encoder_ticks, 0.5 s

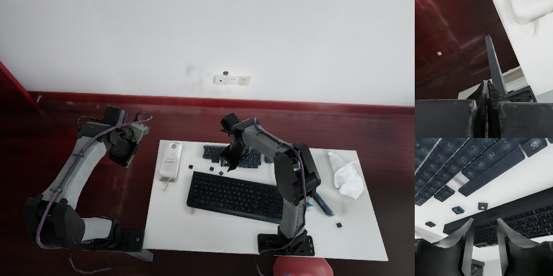R joints 30 112 80 -56 -3 72, 288 -97 52, 1 7 -100, -67 -74 -5, 29. L joints -8 77 67 -66 9 20, 234 264 159, 21 -19 -96, -49 -87 6, 0. Camera -135 -7 988, 51 -1 -86, 3 -100 2
2386,3320,2953,1416,2013,2864,29,1959,2926,2814,1292,2147,2271,0

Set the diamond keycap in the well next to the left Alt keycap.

2393,3343,2958,1434,1989,2914,30,2006,2892,2835,1287,2130,2288,0
